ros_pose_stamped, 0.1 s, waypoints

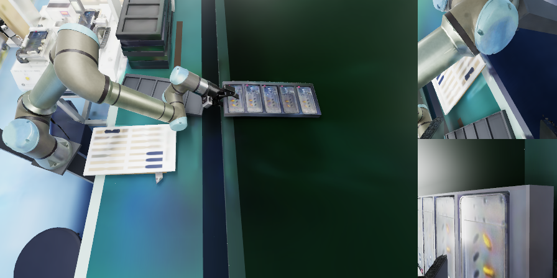R 495 -962 46, 24 -77 -59, -18 57 -80, 88. L 335 -69 293, -29 -71 -65, 24 60 -76, 88. Camera -120 -1033 915, 40 12 -91, 31 -95 1
right_pose: {position: {x: 0.4945, y: -0.9620, z: 0.0460}, orientation: {x: -0.135, y: 0.883, z: -0.445, w: 0.066}}
right_gripper: {position: 0.0876}
left_pose: {position: {x: 0.3348, y: -0.0690, z: 0.2929}, orientation: {x: -0.175, y: -0.890, z: 0.413, w: 0.081}}
left_gripper: {position: 0.0876}

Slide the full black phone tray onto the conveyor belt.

right_pose: {position: {x: 0.4978, y: -0.9722, z: 0.0459}, orientation: {x: -0.134, y: 0.882, z: -0.447, w: 0.067}}
left_pose: {position: {x: 0.3349, y: -0.0688, z: 0.2930}, orientation: {x: -0.173, y: -0.890, z: 0.413, w: 0.082}}
